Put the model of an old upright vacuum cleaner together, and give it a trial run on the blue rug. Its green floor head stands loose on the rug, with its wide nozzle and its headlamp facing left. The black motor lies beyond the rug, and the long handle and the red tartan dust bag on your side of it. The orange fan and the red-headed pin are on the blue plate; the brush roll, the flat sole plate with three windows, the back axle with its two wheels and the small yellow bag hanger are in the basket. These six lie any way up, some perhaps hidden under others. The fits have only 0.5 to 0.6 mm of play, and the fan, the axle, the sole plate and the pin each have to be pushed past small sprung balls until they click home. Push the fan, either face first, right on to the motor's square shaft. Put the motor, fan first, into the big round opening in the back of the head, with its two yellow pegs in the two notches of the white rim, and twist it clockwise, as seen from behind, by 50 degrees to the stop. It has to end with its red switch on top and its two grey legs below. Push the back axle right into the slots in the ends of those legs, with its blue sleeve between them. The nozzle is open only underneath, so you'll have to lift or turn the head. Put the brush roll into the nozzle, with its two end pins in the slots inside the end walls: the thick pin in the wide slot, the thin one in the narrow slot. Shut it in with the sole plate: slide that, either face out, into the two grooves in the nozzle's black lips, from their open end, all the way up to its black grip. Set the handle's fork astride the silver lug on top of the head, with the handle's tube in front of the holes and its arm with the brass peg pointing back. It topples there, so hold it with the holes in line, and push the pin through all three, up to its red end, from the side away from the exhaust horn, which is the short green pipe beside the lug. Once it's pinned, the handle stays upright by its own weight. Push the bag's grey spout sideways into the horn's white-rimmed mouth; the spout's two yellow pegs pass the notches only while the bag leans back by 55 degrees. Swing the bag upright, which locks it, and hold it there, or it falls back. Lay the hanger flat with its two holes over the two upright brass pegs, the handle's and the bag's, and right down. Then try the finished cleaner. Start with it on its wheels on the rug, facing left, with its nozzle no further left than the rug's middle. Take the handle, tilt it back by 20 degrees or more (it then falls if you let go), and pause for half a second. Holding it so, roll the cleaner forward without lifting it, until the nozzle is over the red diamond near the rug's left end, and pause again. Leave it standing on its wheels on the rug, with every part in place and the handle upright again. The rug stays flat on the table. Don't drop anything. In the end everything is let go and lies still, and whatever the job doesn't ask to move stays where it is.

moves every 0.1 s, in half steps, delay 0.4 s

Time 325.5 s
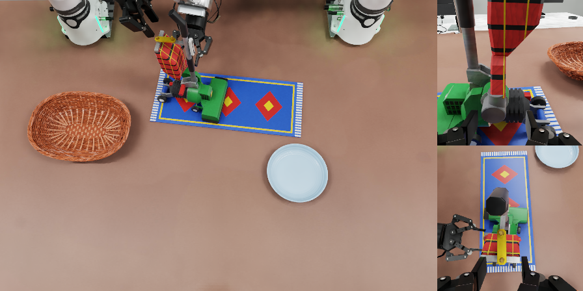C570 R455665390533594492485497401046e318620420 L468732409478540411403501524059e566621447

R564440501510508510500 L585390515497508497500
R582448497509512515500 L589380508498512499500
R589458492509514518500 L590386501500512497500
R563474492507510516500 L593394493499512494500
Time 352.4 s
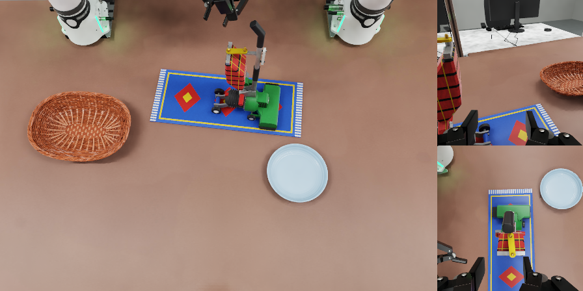C570 R507643382525597498488502401050e380606417 L493692418462539416409502542059e611591463

hold
hold
hold
hold
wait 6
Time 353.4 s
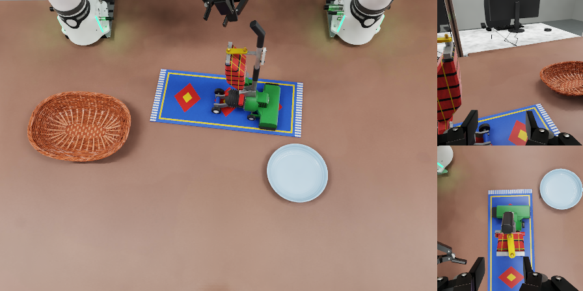C570 R507643382525597498488502401050e380606417 L493692418462539416409502542059e611591463

hold
hold
hold
hold
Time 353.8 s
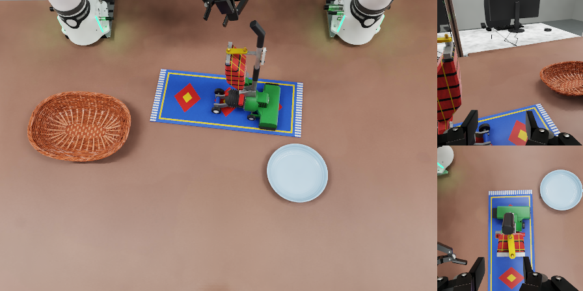C570 R507643382525597498488502401050e380606417 L493692418462539416409502542059e611591463

done
